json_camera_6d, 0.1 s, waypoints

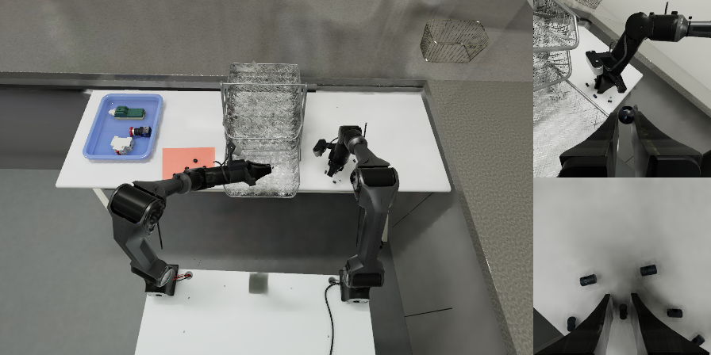R 259 -34 1121, -1 47 88, 53 -75 41, 16. L 1 -27 925, 94 -14 30, 33 40 -86, 14. Camera 978, 0 -48 -88
{"right": {"position": [0.259, -0.034, 1.121], "rotation": [-0.851, -0.466, 0.243, 0.526, -0.747, 0.408], "gripper": 0.016}, "left": {"position": [0.001, -0.027, 0.925], "rotation": [-0.001, -0.907, -0.422, 0.331, 0.398, -0.856], "gripper": 0.014}}

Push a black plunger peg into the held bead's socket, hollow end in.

{"right": {"position": [0.259, -0.034, 1.121], "rotation": [-0.849, -0.470, 0.241, 0.528, -0.746, 0.405], "gripper": 0.001}, "left": {"position": [0.000, -0.026, 0.925], "rotation": [0.002, -0.906, -0.424, 0.334, 0.400, -0.853], "gripper": 0.000}}
